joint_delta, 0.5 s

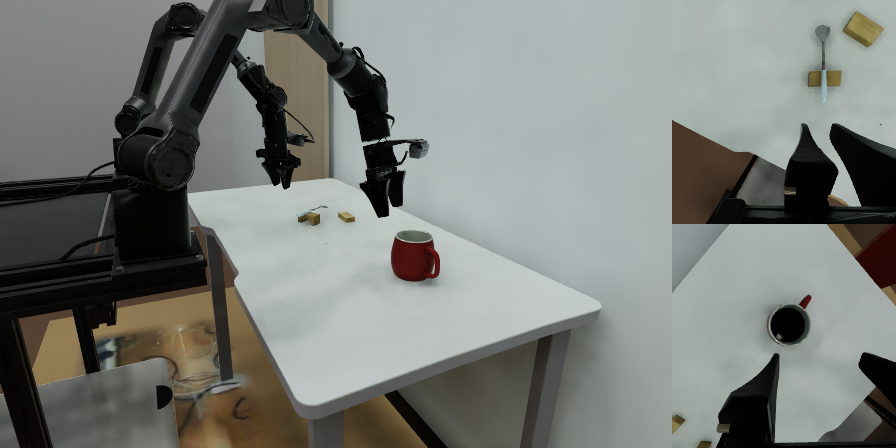R joints 19 125 -88 -21 58 77, 420 -215 155, 12 -26 -96, -75 -66 8, 100. L joints -26 115 -62 22 37 -70, 332 180 129, 15 17 -97, 44 -89 -9, 31. Camera -33 -897 389, 42 85 -32, 90 -44 0

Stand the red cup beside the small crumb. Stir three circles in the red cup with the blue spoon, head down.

R503552440473498568500 L498556455525469429499
